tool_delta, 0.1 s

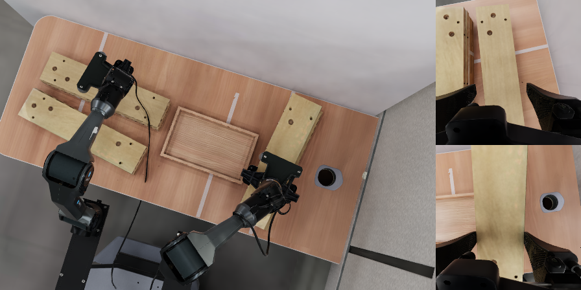R 146 1414 86, 10 96 25, 90 2 -44, 91. L -306 1422 351, -28 94 17, 47 -2 88, 99. Camera 1521, 0 99 13, 100 0 0

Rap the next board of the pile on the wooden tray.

R506469477503525500460 L485508477490504519501
